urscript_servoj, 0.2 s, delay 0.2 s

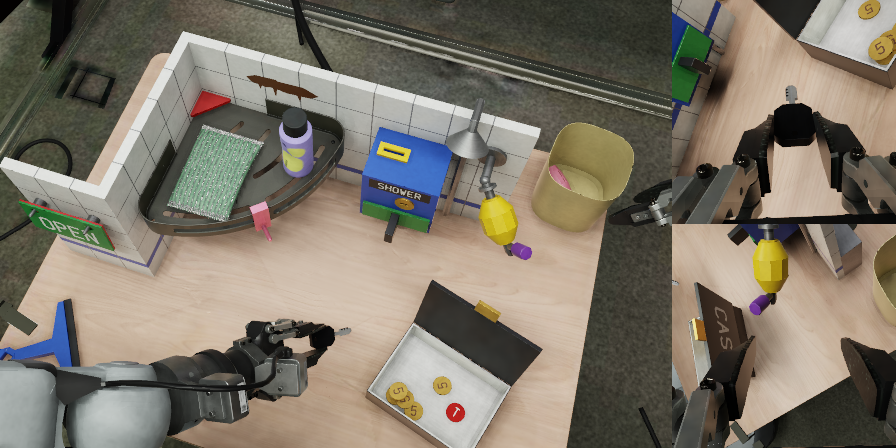R joints 62 61 -128 77 105 -21 -53, 537 -123 264, -3 56 -83, 81 -47 -35, 59. L joints 78 -1 11 -133 -17 11 -14, 317 181 119, 62 -42 -66, -78 -38 -50, 26. Camera 83 78 994, 41 14 -90, 32 -95 0
servoj([1.0799, 1.0569, -2.2272, 1.3493, 1.8402, -0.3745, -0.9310]) # right
rq_move(105) # right
servoj([1.3686, -0.0187, 0.1966, -2.3149, -0.3038, 0.1980, -0.2525]) # left
rq_move(190) # left

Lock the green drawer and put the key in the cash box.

rq_move(103) # right
servoj([1.0004, -0.5753, 0.2803, -2.3143, 0.3879, 0.7209, 0.5834]) # left
rq_move(255) # left
